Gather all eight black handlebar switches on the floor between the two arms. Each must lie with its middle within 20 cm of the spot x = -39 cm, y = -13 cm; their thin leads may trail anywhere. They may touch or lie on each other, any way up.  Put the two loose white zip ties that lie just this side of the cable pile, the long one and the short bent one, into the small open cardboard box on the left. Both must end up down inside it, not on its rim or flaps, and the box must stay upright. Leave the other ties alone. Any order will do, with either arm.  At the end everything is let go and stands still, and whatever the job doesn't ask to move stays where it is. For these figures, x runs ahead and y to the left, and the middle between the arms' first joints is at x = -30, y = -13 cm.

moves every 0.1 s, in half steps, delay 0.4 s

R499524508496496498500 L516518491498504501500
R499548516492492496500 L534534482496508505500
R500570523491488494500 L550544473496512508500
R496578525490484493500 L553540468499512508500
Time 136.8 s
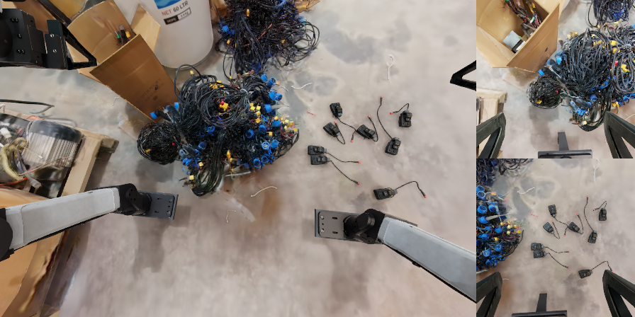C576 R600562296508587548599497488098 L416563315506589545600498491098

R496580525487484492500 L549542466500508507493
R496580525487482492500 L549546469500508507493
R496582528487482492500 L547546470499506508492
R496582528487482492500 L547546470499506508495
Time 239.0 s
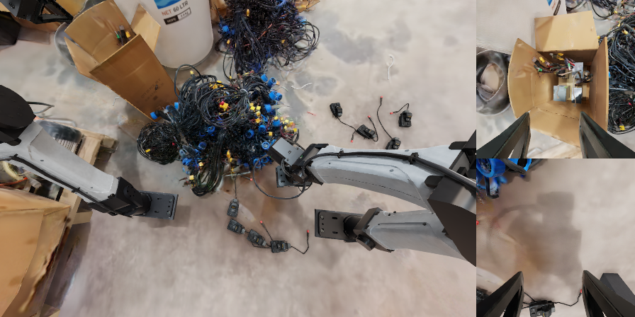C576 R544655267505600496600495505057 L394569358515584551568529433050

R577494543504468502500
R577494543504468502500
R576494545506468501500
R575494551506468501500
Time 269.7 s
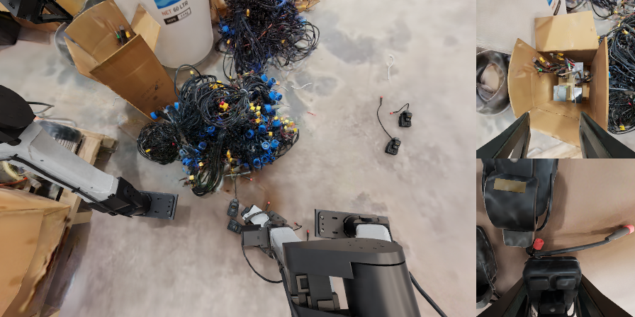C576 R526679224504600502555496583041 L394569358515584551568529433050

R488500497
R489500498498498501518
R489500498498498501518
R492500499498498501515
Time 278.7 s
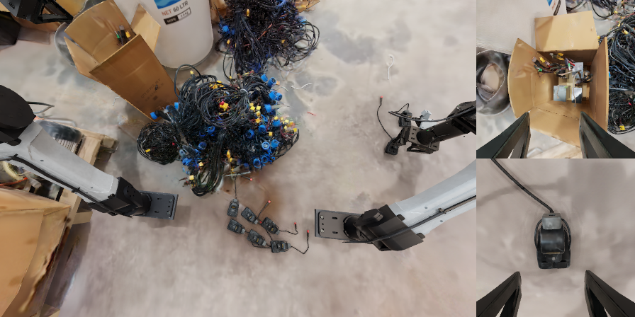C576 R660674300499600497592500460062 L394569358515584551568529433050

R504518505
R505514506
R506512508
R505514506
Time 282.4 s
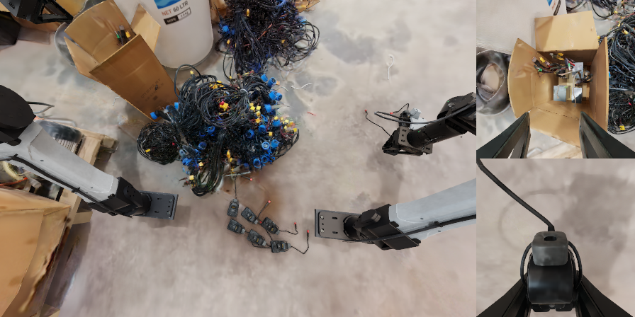C576 R635655293499600496594500465041 L394569358515584551568529433050

R416482478503506498490
R416484478503506498490
R416486478503508498490
R418486477506508498490
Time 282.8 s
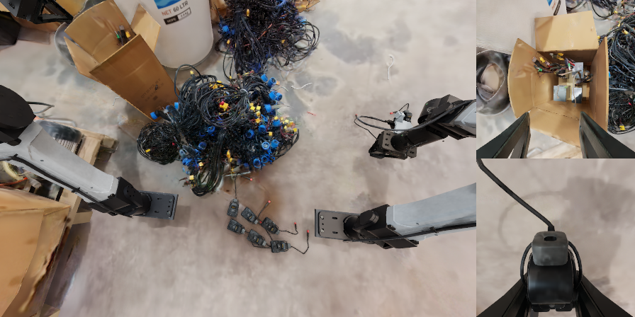C576 R621654289499600496594499467041 L394569358515584551568529433050

R416486475506508498490
R415488473504508499490
R416490475504508499490
R418490474504510499490
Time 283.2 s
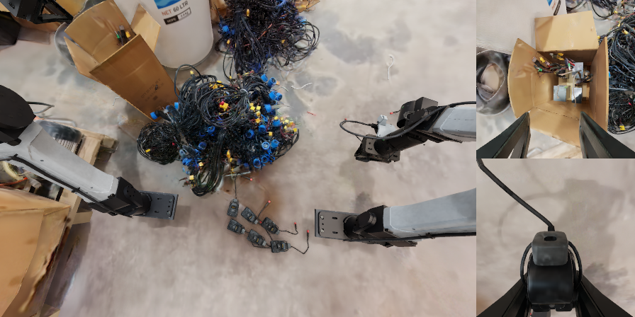C576 R607653286500600496595499469041 L394569358515584551568529433050

R417490472504510499490
R418492474504512499490
R418494474503512500490
R420494473503512500490
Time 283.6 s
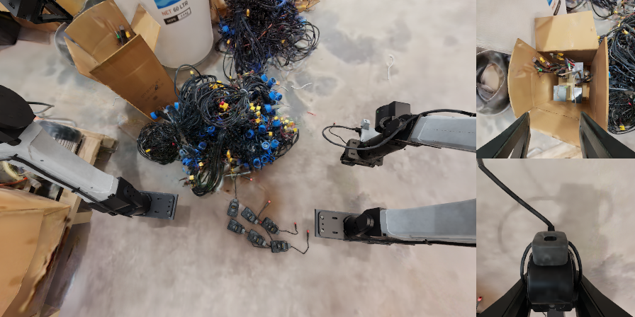C576 R593653282501600496596498471041 L394569358515584551568529433050

R418494471503512500490
R419492468503514500490
R422494466503514500490
R424494465503516500490
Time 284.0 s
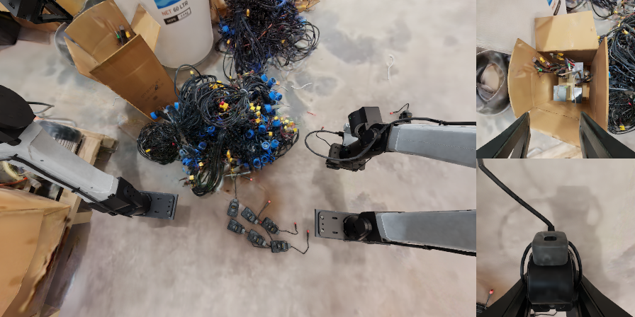C576 R580652279502600496596497473041 L394569358515584551568529433050

R425494459503516500490
R426494458503514500490
R428494457504514502490
R429494458504514502490
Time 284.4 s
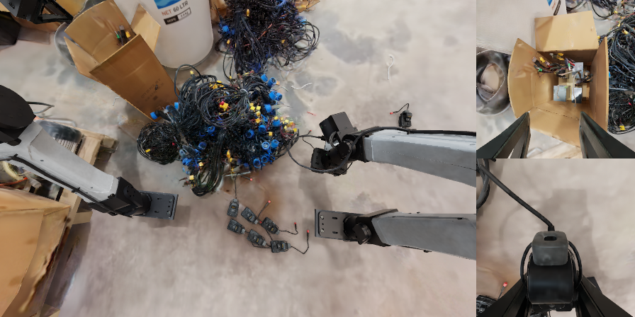C576 R566652275503600497597496475041 L394569358515584551568529433050

R429494461502516503490
R425494463502516503490
R422494469502514503490
R418494467501514502490
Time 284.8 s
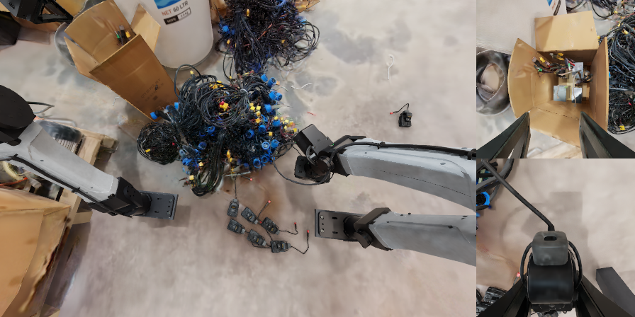C576 R553652269504600497597496476041 L394569358515584551568529433050

R419496465501514502490
R421496464501512502490
R425496463501512502490
R425498463501512502490
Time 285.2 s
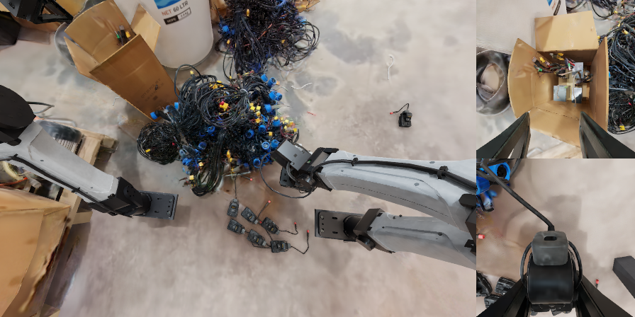C576 R539652262504600499597496476041 L394569358515584551568529433050

R427506462500512500490
R431516461499510498490
R438530464499510498490
R441540467500508500490
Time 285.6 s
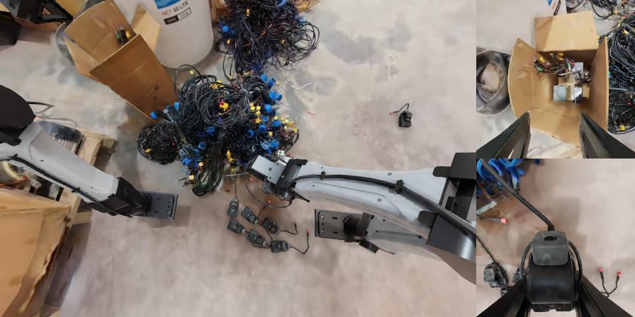C576 R525653257502600500597498476041 L394569358515584551568529433050

R444548469500508500490
R444550472500508503490
R454556475500508503490
R464556479498506501490
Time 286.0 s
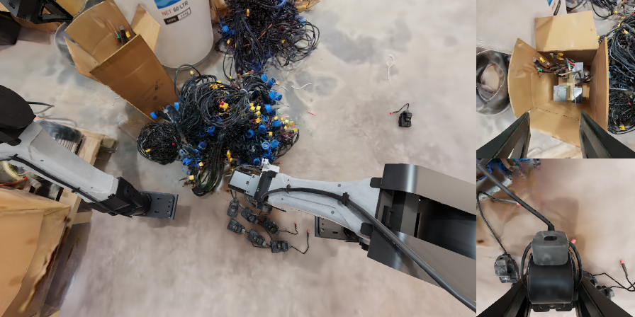C576 R514658251505600499597495475041 L394569358515584551568529433050

R480542483500506500490
R488536487
R488530491
R492530493
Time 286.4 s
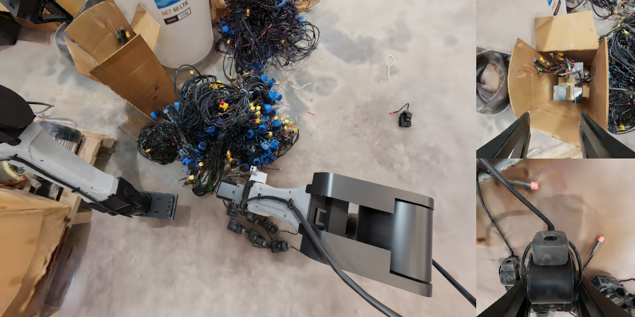C576 R507667248504600500597496475041 L394569358515584551568529433050

R497524492
R495516494
R495512494
R494512495
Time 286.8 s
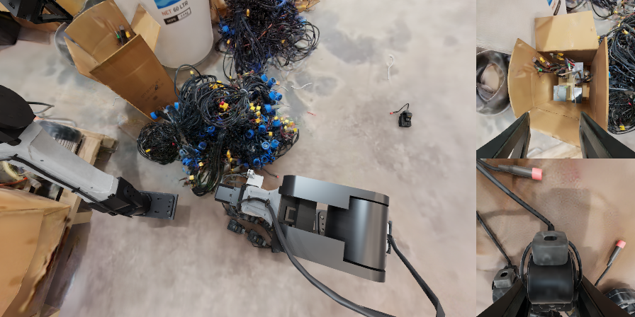C576 R505675247504600500596496474041 L394569358515584551568529433050

R496514495
R496514495
R496514495
R496506495
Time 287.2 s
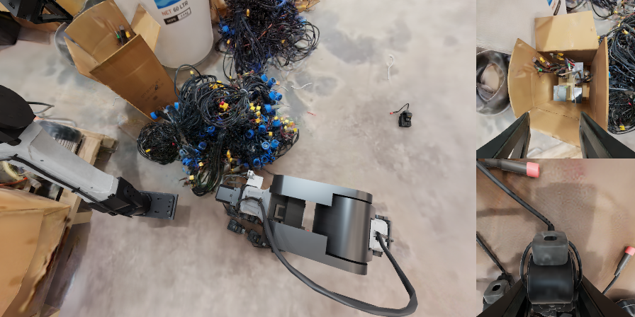C576 R505679247504600500596496473041 L394569358515584551568529433050

R496502495
R496498495
R496498495
R496496495500502500518
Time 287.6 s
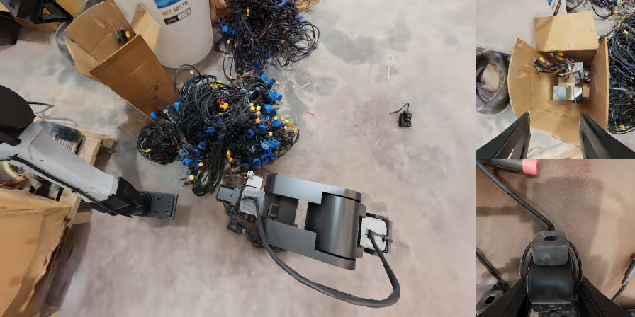C576 R505681247504600500596496473041 L394569358515584551568529433050

R496498495500502500518
R496498495500502500516
R499498496
hold
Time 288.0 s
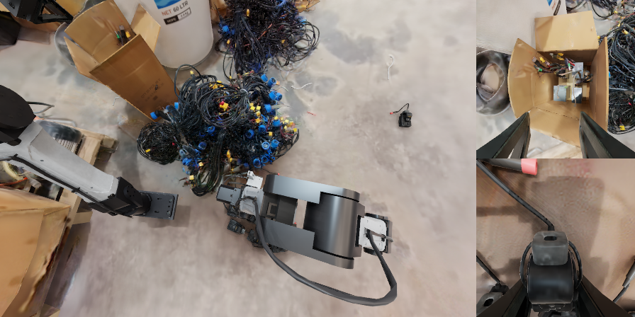C576 R505682247504600500596496473042 L394569358515584551568529433050

hold
hold
hold
hold
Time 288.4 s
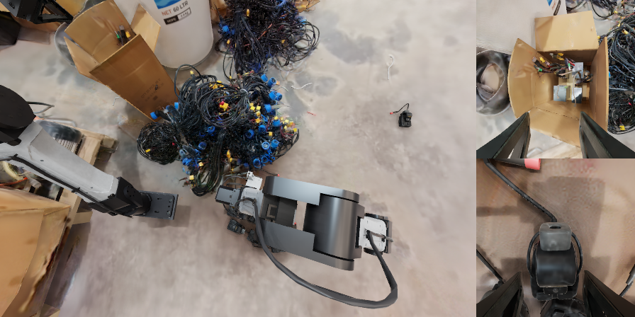C576 R504682246504600500596496473058 L394569358515584551568529433050

hold
R500472500
R503446500
R512412509
R513386518503500508500
R539404529505498506500
R560434537505498504500
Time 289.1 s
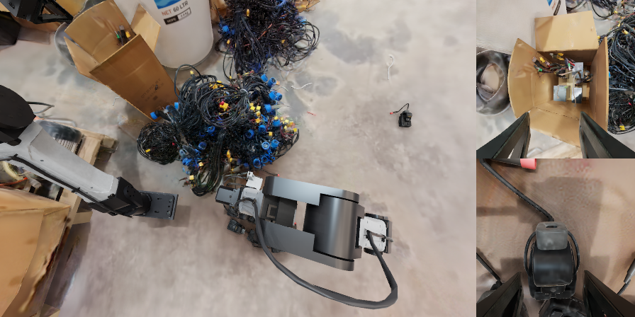C576 R506681246506600499596494472058 L394569358515584551568529433050

R582466543
R591480542505494496500
R589486543508492497500
R586488545509492498500
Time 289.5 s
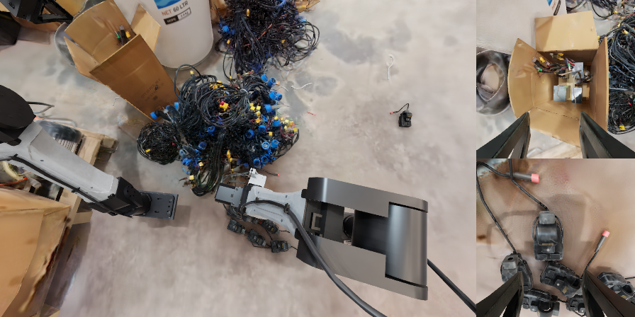C576 R507666247503600500596498472058 L394569358515584551568529433050

R581490549509492498500
R583492548509490498500
R585492547509490498500
R586492545509488498500
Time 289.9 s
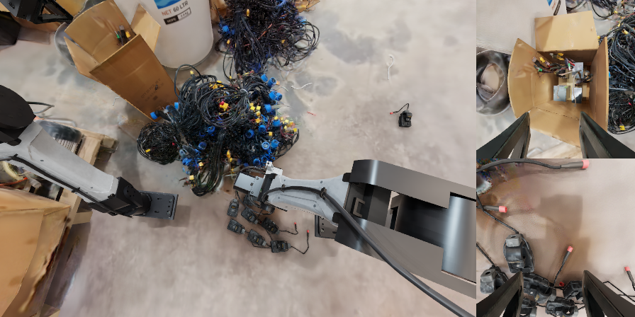C576 R523663253505600500596495471058 L394569358515584551568529433050

R585492544510488497500
R585494544510488497500
R587494543509488496500
R588494541509488496500
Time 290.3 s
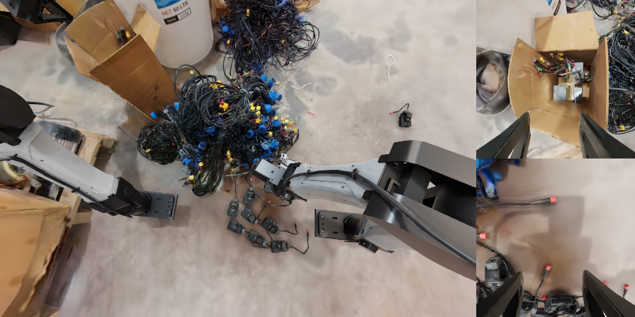C576 R534663259505600501596496471058 L394569358515584551568529433050

R587494540509486496500
R586496538509486496500
R586496535508484494500
R588496534508484494500
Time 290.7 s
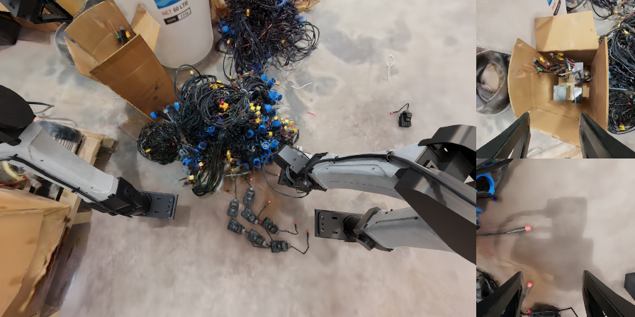C576 R546662266505600504596496471058 L394569358515584551568529433050

R588496534508484494500
R585496534506484495500
R586496531505484494500
R583496531506484495500
